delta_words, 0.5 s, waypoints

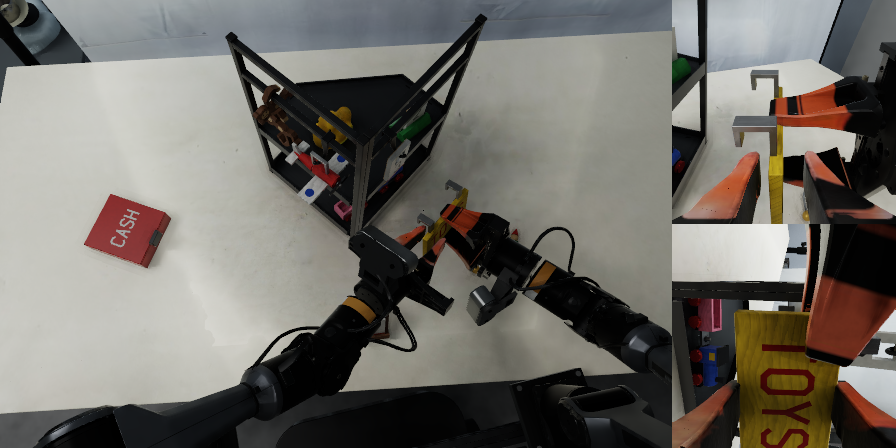R 165 676 221, -75 23 62, -16 -97 16, 60. L 127 654 190, 67 26 70, 74 -23 -63, 27. Camera 874, -1 95 31, 100 1 0

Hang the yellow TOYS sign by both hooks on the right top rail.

R close 6 L left 21 up 4 near 21 tipleft 1 open 1
